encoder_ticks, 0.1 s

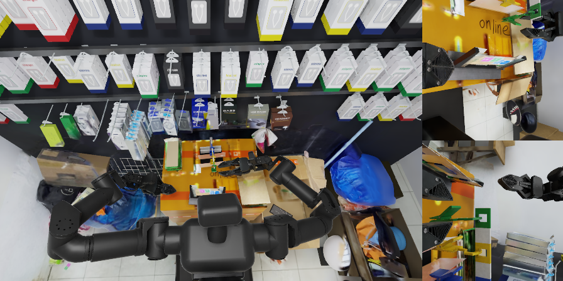R joints -32 -64 45 -116 -52 7 51, 368 -34 141, -7 96 -26, 100 7 0, 32. L joints -20 123 -43 -135 58 -17 -49, 243 210 155, -4 -76 -65, -100 6 -1, 0. Camera -81 25 1275, 48 -1 -88, -1 -100 0
1680,1317,2558,726,1451,2124,2632,32,1825,3443,1557,516,2705,1855,1489,0

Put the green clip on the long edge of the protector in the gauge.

1672,1337,2567,716,1460,2140,2617,32,1825,3443,1557,516,2705,1854,1489,0
